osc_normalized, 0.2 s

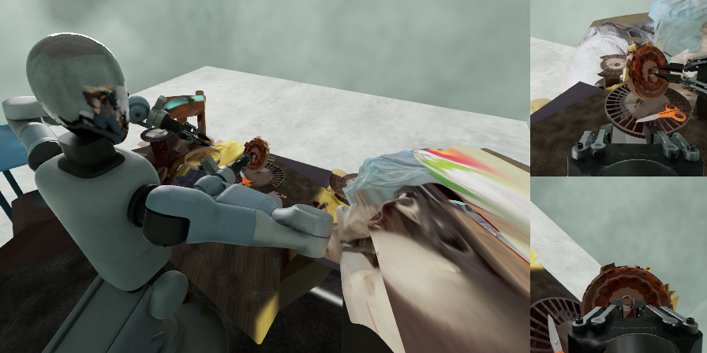R 525 -92 230, 99 9 -10, 14 -74 66, 14. L 503 102 241, 41 -76 -50, -88 -48 0, 42. Camera -319 -633 841, 71 40 -58, 49 -87 0

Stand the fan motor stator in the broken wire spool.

[0.076, -0.093, 0.053, 0.040, 0.079, -0.079, 1.00, 0.000, 0.000, 0.000, 0.000, 0.000, 0.000, 0.19]
